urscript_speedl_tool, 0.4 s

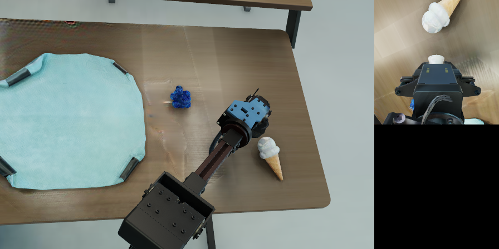R 227 680 347, 9 98 20, -29 22 -93, 27. Camera 743, 16 88 45, 98 -18 0

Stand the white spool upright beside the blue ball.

speedl(in_tool([-0.033, -0.066, 0.017, 0.02, -0.52, 0.41]), a=5)
rq_move(193)
